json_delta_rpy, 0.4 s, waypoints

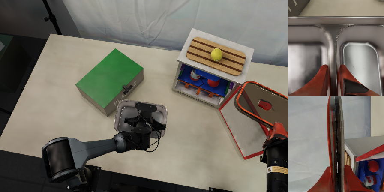R 219 -327 375, 96 -17 -22, -22 3 -98, 14. L 270 74 127, 59 1 -80, -2 -100 -3, 13. Camera -19 33 970, 42 7 -90, 17 -99 0

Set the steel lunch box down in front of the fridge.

{"right": {"rotation": {"roll": 0.0, "pitch": 0.1, "yaw": 0.0}, "grip": 0.00}, "left": {"position": {"x": -77.6, "y": -46.2, "z": -43.4}, "rotation": {"roll": -1.5, "pitch": 2.3, "yaw": -17.3}, "grip": 0.00}}
